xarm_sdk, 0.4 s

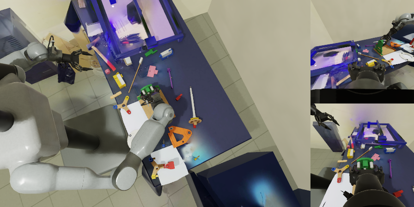R 559 84 126, -8 70 -71, 99 12 0, 74. L 305 338 209, 80 -20 -56, -26 -96 -4, 89. Camera 461 -308 1344, 9 23 -97, 93 -36 0
right.set_servo_cartesian([559.0, 84.0, 126.3, 179.6, -44.6, 97.0])
right.set_gripper_position(704)
left.set_servo_cartesian([304.6, 338.4, 208.9, -175.7, -55.7, -18.8])
left.set_gripper_position(850)

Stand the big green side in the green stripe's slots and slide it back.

right.set_servo_cartesian([555.9, 83.8, 115.5, 179.7, -44.6, 96.9])
right.set_gripper_position(317)
